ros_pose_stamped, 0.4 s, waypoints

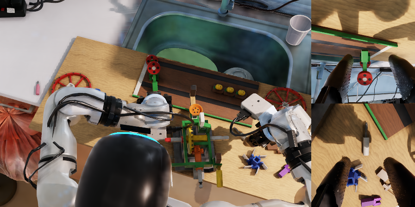R 278 -241 72, 18 22 -96, 75 -66 -1, 49. L 343 28 67, 63 14 -76, -24 97 -1, 52. Camera -90 -50 860, 47 8 -88, 16 -99 0
right_pose: {position: {x: 0.2785, y: -0.2408, z: 0.0721}, orientation: {x: -0.902, y: -0.408, z: -0.130, w: 0.063}}
right_gripper: {position: 0.0490}
left_pose: {position: {x: 0.3434, y: 0.0280, z: 0.0665}, orientation: {x: -0.113, y: 0.932, z: 0.036, w: 0.341}}
left_gripper: {position: 0.0519}

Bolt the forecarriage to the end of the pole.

right_pose: {position: {x: 0.2785, y: -0.2409, z: 0.0694}, orientation: {x: -0.902, y: -0.407, z: -0.127, w: 0.063}}
right_gripper: {position: 0.0332}
left_pose: {position: {x: 0.3488, y: 0.0304, z: 0.0691}, orientation: {x: -0.116, y: 0.931, z: 0.032, w: 0.345}}
left_gripper: {position: 0.0518}
